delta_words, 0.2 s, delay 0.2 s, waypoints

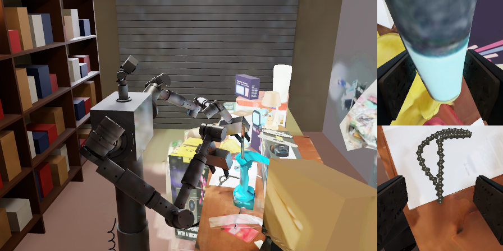R 145 708 1312, 28 87 41, 83 -1 -56, 61. L 317 700 1687, 56 78 27, 77 -37 -52, 42. Base. Head 12 42. Camera 781, 0 34 94, 100 0 0

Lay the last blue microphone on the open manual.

R right 1 up 1 tipaway 0 close 1 L left 39 up 28 near 51 tipnear 15 ccw 4 tipleft 11 close 42 B500500499 E499499
